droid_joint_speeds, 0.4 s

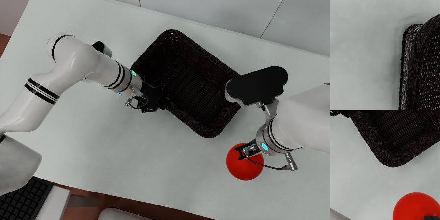R joints 125 65 -32 94 156 -40 182, 310 -136 239, 2 1 -100, 56 -83 0, 2. L joints -42 -111 -94 -67 -51 82 100, 399 82 118, 14 -47 -87, 86 -37 34, 17. Camera 154 4 914, 27 8 -96, 28 -96 0

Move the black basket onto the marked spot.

[0.06, 0.13, -0.06, -0.14, 0.18, -0.07, 0.39, 1.00, 0.50, -0.23, 0.24, -0.89, 0.35, 0.12, -0.61, 1.00]
